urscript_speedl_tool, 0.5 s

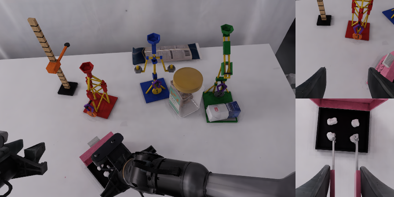R -87 599 190, -31 91 29, 70 1 71, 35. L -297 494 219, 12 61 78, 99 0 -15, 47. Camera 707, -3 82 58, 100 4 0

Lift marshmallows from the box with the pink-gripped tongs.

speedl(in_tool([0.005, -0.029, 0.069, 0.00, -0.05, -0.01]), a=5) # right
rq_move(174) # right
speedl(in_tool([0.000, 0.000, 0.000, 0.00, 0.00, 0.00]), a=5) # left
rq_move(139) # left
